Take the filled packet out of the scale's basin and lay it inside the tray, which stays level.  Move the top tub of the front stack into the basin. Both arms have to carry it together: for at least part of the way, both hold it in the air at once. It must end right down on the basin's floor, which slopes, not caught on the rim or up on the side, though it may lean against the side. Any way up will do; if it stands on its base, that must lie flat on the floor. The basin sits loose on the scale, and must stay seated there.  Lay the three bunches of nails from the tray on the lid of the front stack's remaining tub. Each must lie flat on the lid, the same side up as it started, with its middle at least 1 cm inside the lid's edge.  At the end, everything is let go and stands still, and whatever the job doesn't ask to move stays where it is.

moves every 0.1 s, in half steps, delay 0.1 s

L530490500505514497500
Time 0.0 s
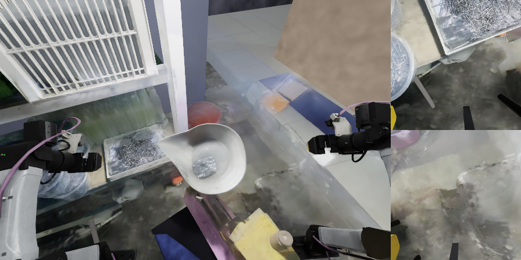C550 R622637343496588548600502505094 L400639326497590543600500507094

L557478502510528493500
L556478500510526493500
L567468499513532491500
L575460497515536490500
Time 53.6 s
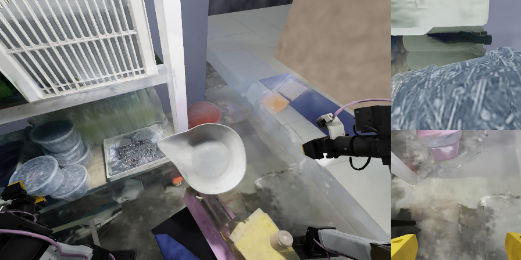C550 R602626337473577558593506536066 L330667315454504589500400504093

R454454494523478509500 L535358498506518524490
R453454497523478509500 L551364503500524522490
R453454497522478507500 L562374506495530521490
R467462501519484506500 L553404511495528516490
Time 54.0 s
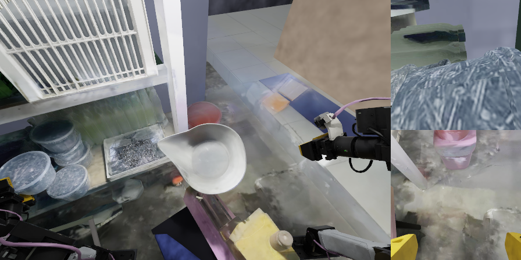C550 R595621335465572560589506546066 L334651312456502590507400505093

R469462501519484506500 L559414514492530515490
R469464501519484506500 L566422515490532514490
R469466501516484505500 L562432515490528512490
R465462498519484506500 L575426518490534516490
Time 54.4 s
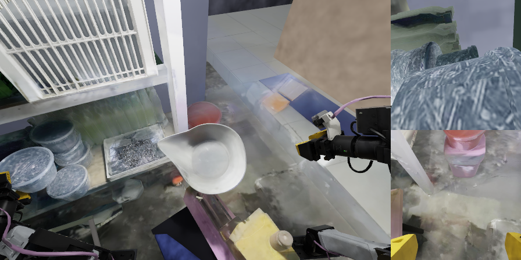C550 R590618335459568561585505553066 L341642313465506593513402511093

R463462499520484508500 L585422521491538521490
R463464499520484508500 L584428524491540518490
R459466499519484510500 L597430526492544520490
R454468499517482511500 L609432531494548519490
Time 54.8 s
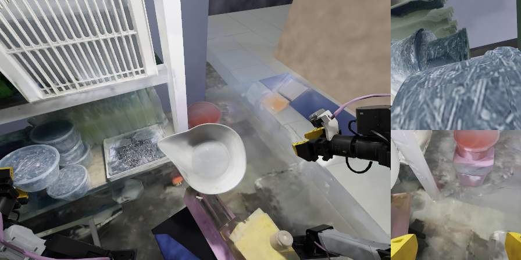C550 R585614334452563561580503560066 L348635313471512595522404519093

R453472500515482512500 L611438530495550516490
R445478499515480515500 L616436532496552518490
R436482499515480517500 L619434530496554518490
R438482498514480518500 L614436529499552516490
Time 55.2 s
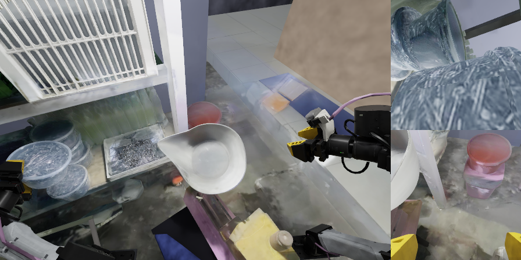C550 R578611332443557559573502568066 L359629316482518597535409523093

R432478499516478521500 L617436525499554516490
R427474502516478523500 L620436523501556515490
R435478500516480521500 L605444520504550512490
R428474499516478523500 L609444520505554513490
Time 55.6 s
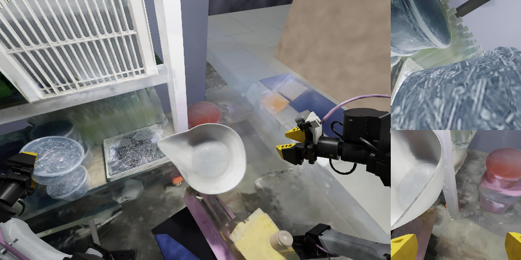C550 R567611331432550554564504577066 L371622319493523597549416523093

R420470499518474527500 L613444518505556513490
R436472497516480523500 L596450515505550506490
R431470498517478525500 L595450514508554507490
R424468497518476527500 L595454514510558506490
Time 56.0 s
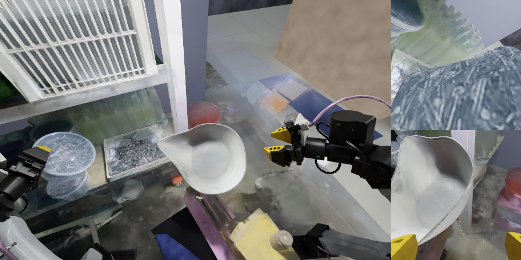C550 R557610329422542548554505584066 L382616320504526596563424518093

R437472497514480522500 L580464515509552500490
R431472498515478524500 L590458516510556502490
R421474500516476526500 L596454515510560502490
R434482498513480520500 L582458514510554497490
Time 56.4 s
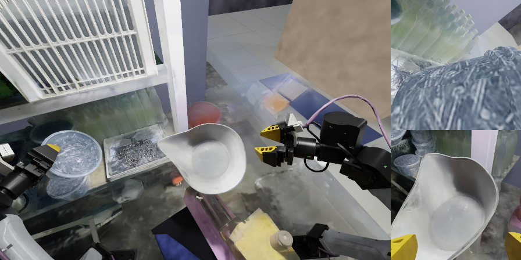C550 R547607328414531540544504590066 L390613321514530595573432511093

R428484499511478521500 L588454513511556499490
R423480499514478522500 L592456513510558502490
R408482496513476525500 L602452514509564504490
R401488500511478521500 L611450514510568506490
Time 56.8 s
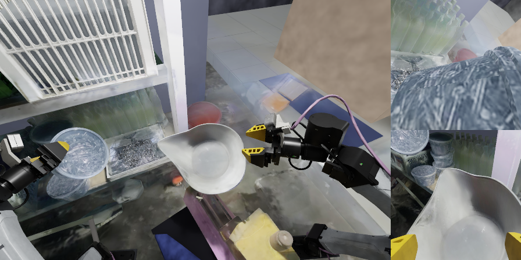C550 R534606326407521529530503595066 L400607323527533590582443497093

R403492503508482520500 L610452508511566508490
R405490504507486519500 L607458507513564507490
R408488505507488519500 L605464506514564506490
R408486505507488519500 L605468506516562505490
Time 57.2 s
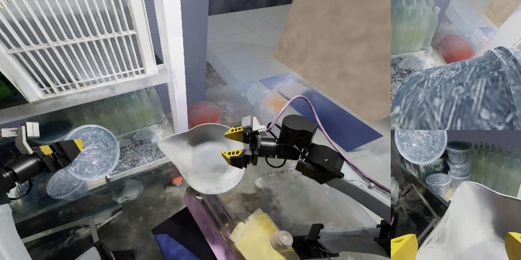C550 R520608326404517520521503598066 L412602323540536584587455478093

R410478509508490520500 L603466507519562506490
R412472508509492522500 L604462505524562508490
R412470505508492523500 L602458505527562509490
R412472505507492521500 L603454507530562509490
